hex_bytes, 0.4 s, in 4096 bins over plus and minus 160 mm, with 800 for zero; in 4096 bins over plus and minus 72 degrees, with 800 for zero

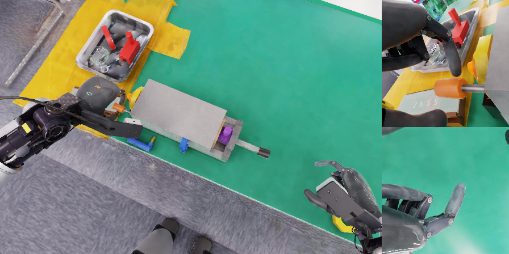R 315 626 47, -60 73 33, 48 0 88, 65, tips 45 104 135, 55 144 151, 32 95 72, 10 104 72, -13 111 70. L -212 671 251, 3 100 7, -41 7 -91, 40, tips 42 -124 113, 45 -135 150, 18 -97 70, -3 -104 71, -18 -108 68. Camera 759, 0 96 28, 100 0 0

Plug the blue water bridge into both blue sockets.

8008008008008008004A98008008008008008008008008008008008008008008008468346407FF7E18019A8800800800800800800800800800800800800800800800
